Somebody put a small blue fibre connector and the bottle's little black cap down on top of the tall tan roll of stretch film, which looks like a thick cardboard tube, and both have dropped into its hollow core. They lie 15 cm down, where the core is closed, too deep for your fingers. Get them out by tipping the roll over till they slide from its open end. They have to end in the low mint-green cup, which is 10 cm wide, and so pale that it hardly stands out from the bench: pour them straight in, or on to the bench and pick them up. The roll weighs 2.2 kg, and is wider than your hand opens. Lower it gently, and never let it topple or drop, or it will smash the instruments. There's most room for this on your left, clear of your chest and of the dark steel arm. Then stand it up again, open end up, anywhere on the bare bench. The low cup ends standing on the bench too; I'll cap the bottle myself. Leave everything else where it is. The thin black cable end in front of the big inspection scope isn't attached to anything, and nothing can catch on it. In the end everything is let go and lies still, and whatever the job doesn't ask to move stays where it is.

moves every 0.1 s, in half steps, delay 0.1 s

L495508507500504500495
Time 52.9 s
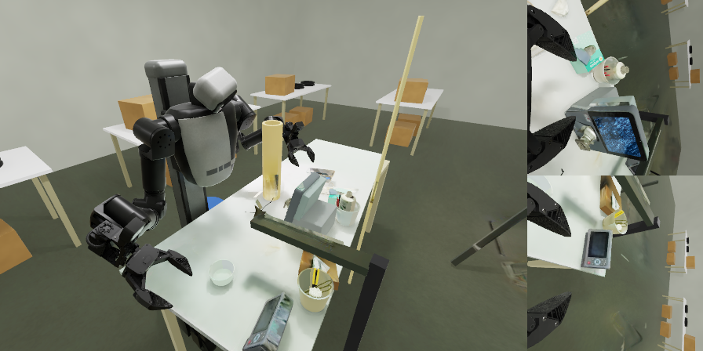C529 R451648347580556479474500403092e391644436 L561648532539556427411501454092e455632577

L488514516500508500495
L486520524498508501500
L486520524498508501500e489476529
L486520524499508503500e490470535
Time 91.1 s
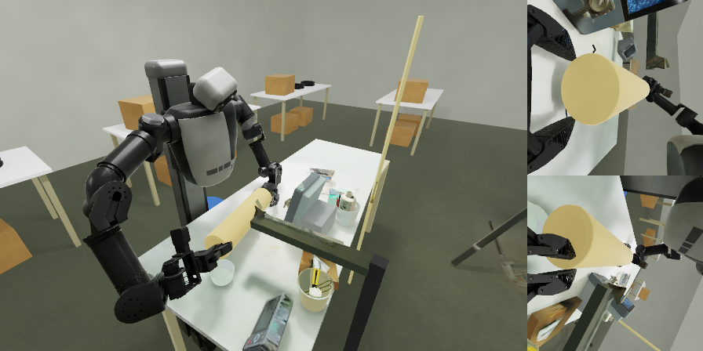C529 R470663408544531584586458470015e396595376 L496689500462515409407497538093e481619594

R504516507 L506472506488498500500
R501516506502498499490e500524509 L503472505492498498500
R505520509e506534515 L502464508492498498500
R507524512504500500490 L502458512492496498500
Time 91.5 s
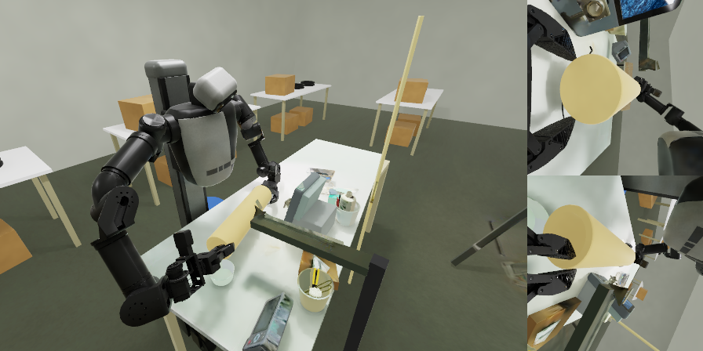C529 R472666410544529585586458470015e399600378 L496685503464510407407497536093e479619595

R509522511504500500490 L503454510490496499500e485482515
R509524511504498500490 L503454510490496499500e485484513
R508520509 L501458506491496496500
R504516507503498498490 L499458503495498496500
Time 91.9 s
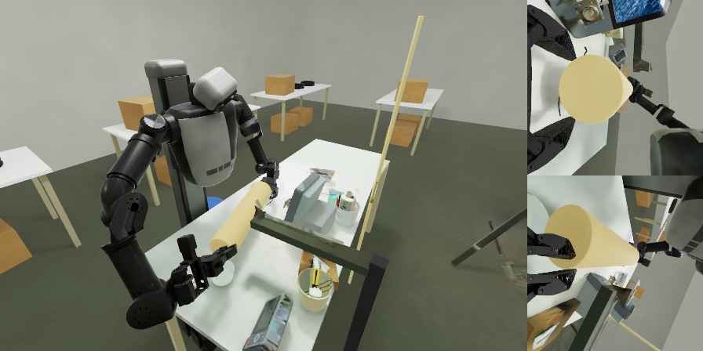C529 R474670412544526586585458469015e401606380 L495680507467508406406497533093e478614599

R499512503e496532518 L498454497501498493500
R500512504504500500490e492530518 L498452497503500494500
R500510504 L495450496503500494500
R500510504504500500490 L497450495503498494500
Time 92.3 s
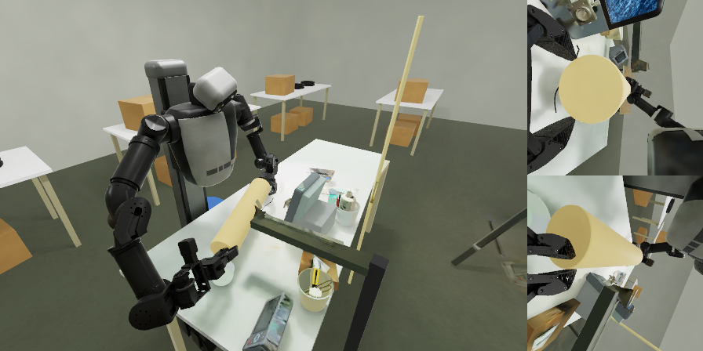C529 R474671411544523587585458468016e402611383 L494675507469515406405498531093e478606604

R500508504 L495448496502498495500
R501510506504500500490 L497450495502500495500
R499506503e495524516 L499450489500500496500
R498506501504500500490e490520515 L499450487500502496500
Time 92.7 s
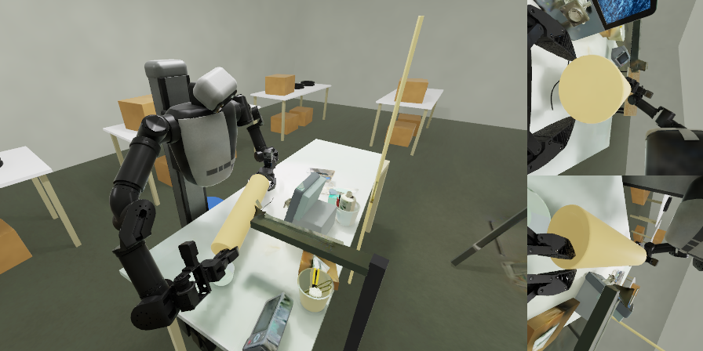C529 R474672411544521587585458467016e403614385 L493670508471521407404498529093e478596608

R497500499 L500448484
R498502501504502500490 L500450484498502497500e492466511
R497504499 L497448483500502496500e487466510
R498504501503502501490 L497446483
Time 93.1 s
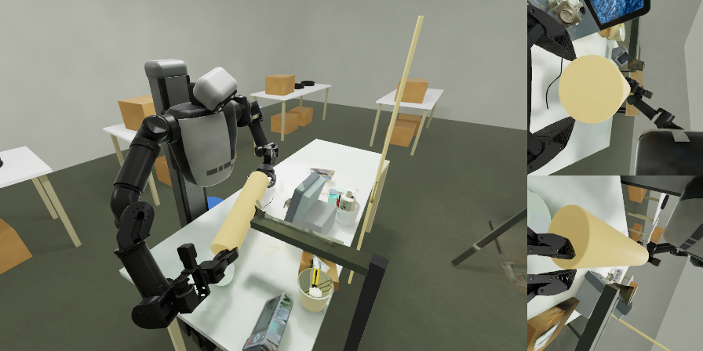C529 R474672411546518587584459464016e402617387 L493665507471525408405497530093e478589610

R498502501504502500490 L496446481497502495500
R497504502e493516513 L497454483
R498504501 L496454481498502497500
R500502500503500498490 L498452480
